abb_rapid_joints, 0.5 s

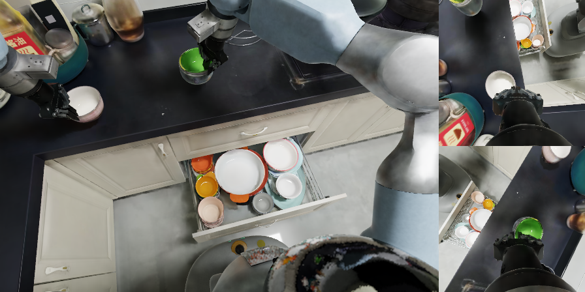R joints -110 -82 87 55 45 -5 -75, 633 3 852, 23 15 -96, 82 50 27, 12. L joints 86 62 -35 -67 -61 -16 74, 555 397 846, 15 -3 -99, -97 20 -16, 4. Camera 117 89 1379, 43 -10 -90, -24 -97 0
T_ROB_R: MoveAbsJ [-110.0,-82.2,86.8,54.7,44.9,-4.8,-75.3], vmax, fine, tool0;
T_ROB_R: g_MoveTo 12.1;
T_ROB_L: MoveAbsJ [86.2,62.4,-35.5,-66.7,-61.4,-16.5,73.6], vmax, fine, tool0;
T_ROB_L: g_MoveTo 4.0;

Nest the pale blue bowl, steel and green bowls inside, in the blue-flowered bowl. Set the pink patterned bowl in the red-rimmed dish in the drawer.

T_ROB_R: MoveAbsJ [-98.4,-64.7,86.0,84.2,43.9,-9.5,-71.1], vmax, fine, tool0;
T_ROB_R: g_MoveTo 0.0;
T_ROB_L: MoveAbsJ [84.4,69.8,-41.5,-75.4,-64.5,-11.9,70.4], vmax, fine, tool0;
T_ROB_L: g_MoveTo 0.0;
